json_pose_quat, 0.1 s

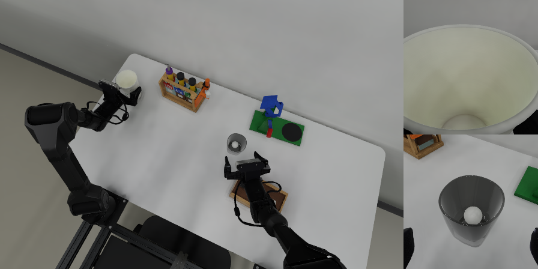R 345 -67 92, 70 48 -52, 56 -83 0, 100. L 441 459 69, 95 1 -32, 2 -100 2, 73. Camera 109 -19 869, 31 14 -94, 42 -91 0
{"right": {"position": [0.345, -0.067, 0.092], "rotation": [0.144, -0.834, -0.257, -0.466], "gripper": 0.100}, "left": {"position": [0.441, 0.459, 0.069], "rotation": [0.001, 0.811, 0.012, 0.585], "gripper": 0.073}}

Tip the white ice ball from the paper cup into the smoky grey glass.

{"left": {"position": [0.443, 0.459, 0.065], "rotation": [-0.004, 0.805, 0.004, 0.593], "gripper": 0.071}}
